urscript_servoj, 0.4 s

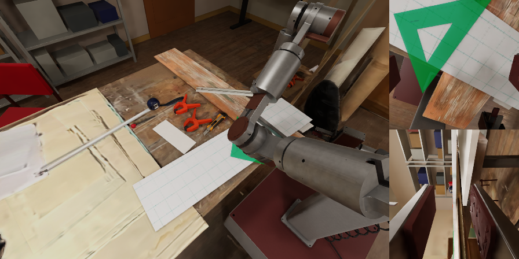R joints 57 -102 -87 -72 147 53 -78, 247 -202 17, 96 29 0, 0 -1 -100, 26. L joints -138 -104 150 -92 -42 122 -105, 445 68 236, 0 0 -100, 42 -91 0, 84. Camera 222 595 725, 46 -39 -79, -64 -76 0
servoj([0.9956, -1.7745, -1.5204, -1.2581, 2.5717, 0.9182, -1.3681]) # right
rq_move(177) # right
servoj([-2.4132, -1.8089, 2.6242, -1.6011, -0.7311, 2.1233, -1.8255]) # left
rq_move(0) # left

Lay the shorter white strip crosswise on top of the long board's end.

servoj([0.9398, -1.7765, -1.5372, -1.3592, 2.5498, 0.8692, -1.3329]) # right
